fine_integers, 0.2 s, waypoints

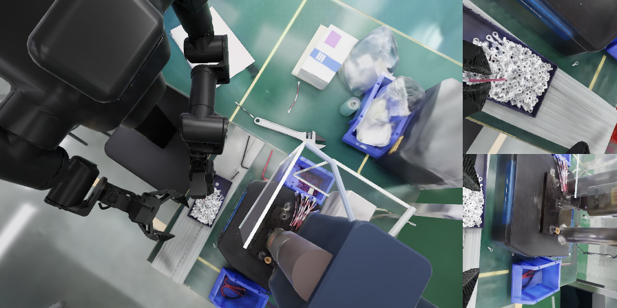R 268 -234 177, 81 10 -57, 13 -99 1, 95. L 253 -127 53, 28 -42 -86, -83 -55 0, 12. Camera 343 -85 1038, -9 14 -99, 84 55 0
26760,-23405,17664,-27360,-1906,-14242,9460,25274,-12737,5293,24795,-13330,6687,1160

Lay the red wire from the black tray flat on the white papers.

26760,-23405,17664,-27360,-1906,-14242,9460,25309,-12755,5322,24778,-13308,6730,1248
